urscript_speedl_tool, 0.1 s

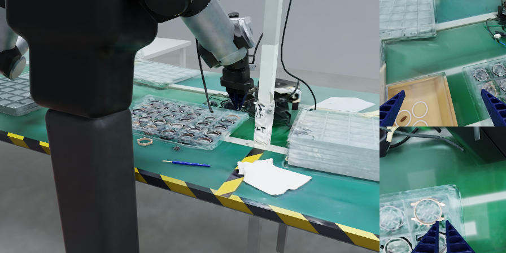R 174 461 1277, 15 97 19, 81 -1 -59, 11. L -311 298 1461, 54 60 59, 74 0 -67, 103. Camera 524, 0 39 92, 100 0 0

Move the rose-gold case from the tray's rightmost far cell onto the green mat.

speedl(in_tool([-0.020, -0.012, 0.069, -0.01, 0.00, 0.08]), a=5) # right
rq_move(232) # right
speedl(in_tool([0.000, 0.000, 0.000, 0.00, 0.00, 0.00]), a=5) # left
rq_move(0) # left
